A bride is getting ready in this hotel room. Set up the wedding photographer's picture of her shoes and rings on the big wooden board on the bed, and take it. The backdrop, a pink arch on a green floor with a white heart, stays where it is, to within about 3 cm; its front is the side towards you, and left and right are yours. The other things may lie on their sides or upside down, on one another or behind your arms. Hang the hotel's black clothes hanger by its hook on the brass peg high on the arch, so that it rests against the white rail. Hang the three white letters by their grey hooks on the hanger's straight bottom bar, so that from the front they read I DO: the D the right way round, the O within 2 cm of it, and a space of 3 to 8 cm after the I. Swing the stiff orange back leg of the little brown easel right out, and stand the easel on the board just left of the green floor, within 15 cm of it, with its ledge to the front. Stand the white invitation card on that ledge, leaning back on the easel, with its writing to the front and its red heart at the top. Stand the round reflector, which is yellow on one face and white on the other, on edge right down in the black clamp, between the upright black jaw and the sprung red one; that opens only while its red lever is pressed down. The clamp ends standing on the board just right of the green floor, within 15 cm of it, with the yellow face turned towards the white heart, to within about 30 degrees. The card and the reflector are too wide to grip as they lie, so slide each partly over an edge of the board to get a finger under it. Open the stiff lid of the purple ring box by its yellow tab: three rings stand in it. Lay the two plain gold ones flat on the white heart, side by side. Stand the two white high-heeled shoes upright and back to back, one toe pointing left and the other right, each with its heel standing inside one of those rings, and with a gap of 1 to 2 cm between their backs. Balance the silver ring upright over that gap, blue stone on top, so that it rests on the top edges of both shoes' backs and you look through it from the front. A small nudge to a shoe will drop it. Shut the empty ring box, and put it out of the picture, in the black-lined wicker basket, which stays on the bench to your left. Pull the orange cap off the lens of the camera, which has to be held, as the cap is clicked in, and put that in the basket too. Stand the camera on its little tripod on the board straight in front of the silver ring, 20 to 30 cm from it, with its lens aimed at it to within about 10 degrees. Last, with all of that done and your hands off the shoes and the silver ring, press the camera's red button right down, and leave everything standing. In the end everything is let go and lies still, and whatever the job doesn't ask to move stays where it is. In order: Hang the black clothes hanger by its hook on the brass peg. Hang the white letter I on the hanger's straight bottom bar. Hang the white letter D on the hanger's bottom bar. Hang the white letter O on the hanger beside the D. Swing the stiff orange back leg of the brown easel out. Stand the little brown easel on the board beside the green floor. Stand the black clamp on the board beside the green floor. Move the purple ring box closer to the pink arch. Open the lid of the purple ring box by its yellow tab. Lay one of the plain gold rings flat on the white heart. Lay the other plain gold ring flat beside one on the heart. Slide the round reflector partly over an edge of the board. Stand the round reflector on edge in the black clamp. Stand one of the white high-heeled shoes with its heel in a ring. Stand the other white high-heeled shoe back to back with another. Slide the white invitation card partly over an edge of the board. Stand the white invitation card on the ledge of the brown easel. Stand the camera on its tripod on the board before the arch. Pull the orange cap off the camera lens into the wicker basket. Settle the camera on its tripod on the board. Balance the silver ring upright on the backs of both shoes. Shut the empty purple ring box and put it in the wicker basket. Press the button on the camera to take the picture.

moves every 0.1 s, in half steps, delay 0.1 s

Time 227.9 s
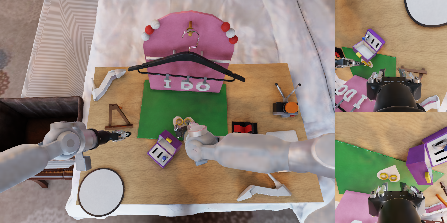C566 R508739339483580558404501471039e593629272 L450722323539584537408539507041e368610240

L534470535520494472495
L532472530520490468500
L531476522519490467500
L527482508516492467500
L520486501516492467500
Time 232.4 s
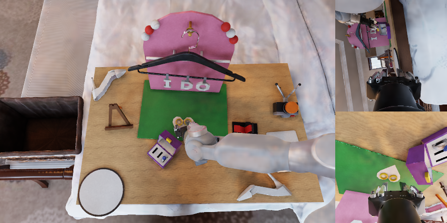C566 R508739339483580558404501471039e593629272 L426744236511507599488599494031e410655134

L492522494500492490500
L494514495501496493500e522514495
L495512496501496493500e524514496
L490512497502494494500
L490512497503494492500
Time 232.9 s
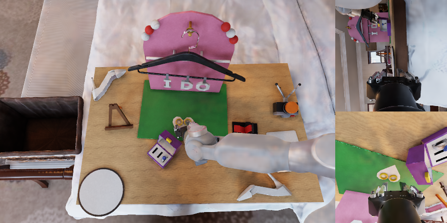C566 R508739339483580558404501471039e593629272 L426748235506506600497600495031e415661134

L491516498502494491500
L497512498501496496500
L498504499
hold
hold
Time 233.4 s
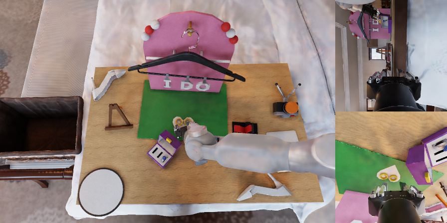C566 R508739339483580558404501471039e593629272 L424751235503504600502600496031e417664134

hold
L498500522
L497500546
L496494537
L497494533
L497500533
L497496539
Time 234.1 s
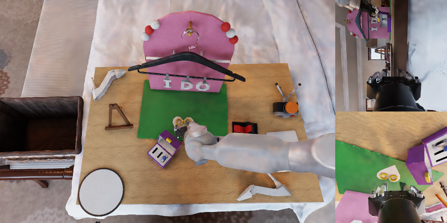C566 R508739339483580558404501471039e593629272 L424751243503505600502600495031e416666135

L496496530
L497496523
L495496519
L496498518
L496498518
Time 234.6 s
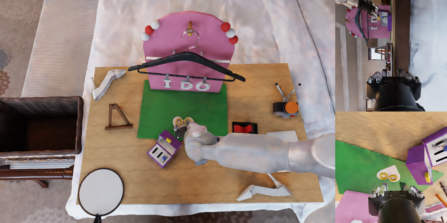C566 R508739339483580558404501471039e593629272 L424751249503504600502600496031e415668137

L498498519
L498498519
L497498513
L495496506500500500469
L496498502500500500469
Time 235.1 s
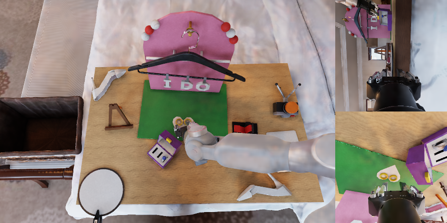C566 R508739339483580558404501471039e593629272 L424751252503504600502600496026e415670138

L497498500500500500481
hold
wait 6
R507478485498500499500 L499484504
R515456471497500495500 L498470506
R522428459495502493500 L492454519501508498497
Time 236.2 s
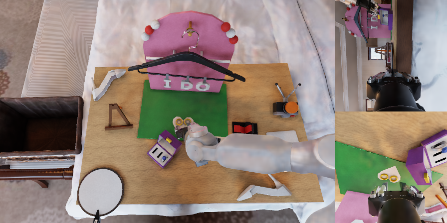C566 R509737336485581557404502472039e594627271 L424749253503504600502600496005e413668138

R524416450495502493500 L487446533501516498497
R522420453497500495491 L483448548500520500497
R520432459497500495491e531468471 L485458552498520499497
R520438462497500495494e530474472 L486462553501520498497
R510460475 L491476534501514498497
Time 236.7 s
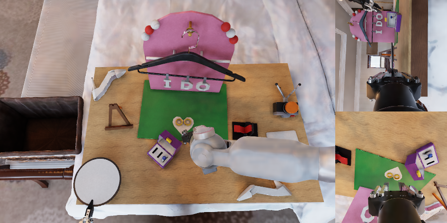C566 R516719325491584553404506473031e601616265 L420738262517505598503600494005e401660141

R513460474500500497500 L496478537500514500497
R520454462497502495500 L501474550497520498497
R520442459498500496500 L501464562498524499497
R511460476 L500476538500516500497
R516462474497500498500 L509480537498516499497
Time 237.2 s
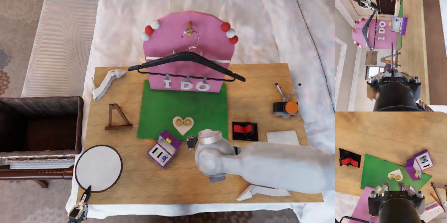C566 R520709316494586551404509473031e606609259 L419732274533506594504600492005e389657150

R521456461495502496500 L518480548496520499497
R522442459499502494500 L523468561497524500497
R514462473 L516476541498516499497e462490541
R513462474498500496500e513484477 L521478537498514499497e464492545
R522458459495502496500 L534482545494520498497
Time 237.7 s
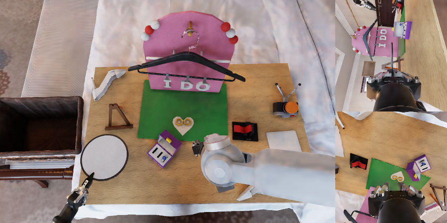C566 R525699307498588548404511474031e609603253 L423727285547509588504599488005e379655160

R522446456498500496500 L540474555496524499497
R517464472 L524480537500514500497
R516464474498500496500 L531484532497514500497
R524460457495502493500e504452457 L544486538493520499497
R525450456498502493500e504442447 L554474551496524499497
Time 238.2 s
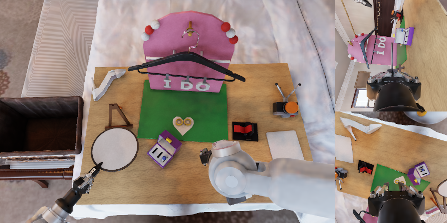C566 R530690297501590544404514475031e613598245 L431723295561513578502598482005e371653172

R518466474 L534484532497514500497
R520470472498500496500 L537486527497514500497e478488554
R525468456495500493500 L552488531492518501497e472482574
R526458454498502493500e500452439 L564484538492522501497
R516474474e491452450 L539488521497514500497
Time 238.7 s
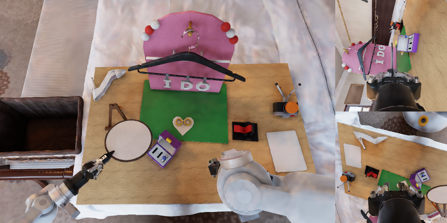C566 R536681286506592540405517475031e614589235 L443719304573517566499597476005e364651189

R516478482501500496500 L539492518496514502497
R518482471497500495500 L555496521490518503497
R519478469497502495500 L568486531492522504497e482454619
R511484483e489466463 L543492516495514503497e490460584
R502492497e482464468 L543496511496514505497
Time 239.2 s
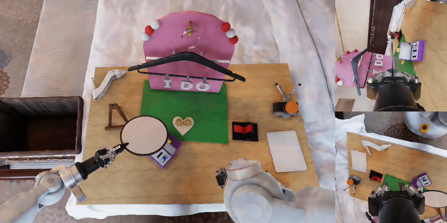C566 R540676279510592537405520476031e614582226 L455716310582522553493595470005e360644210

R504496501 L557498515492516504497
L568492521492522507497
L547504505494516508497e529438605
Re487480487 L542502505494512508497e526464567
Re485476483 L556500506491516508497
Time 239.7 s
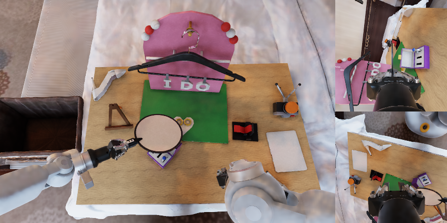C566 R540675279510592538405520476031e612578222 L468715314587529541485593466005e365627240

R503498502 L574490510494522508497
L544494509496514505497
L541498507495512506497
L555502505491516511497e533480549
Re490484487 L573490507493520512497e544476558
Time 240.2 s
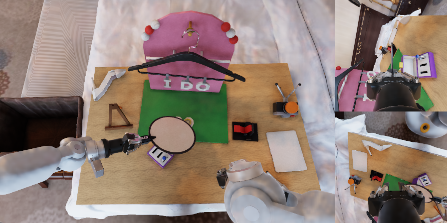C566 R540675279511592538405521476031e610576220 L482715315589537526474589462005e373619255

Re490484487 L544492509498510506497
L543494504497512508497
L554500499492516514497
L569488504495520516497
L567486502495518516497
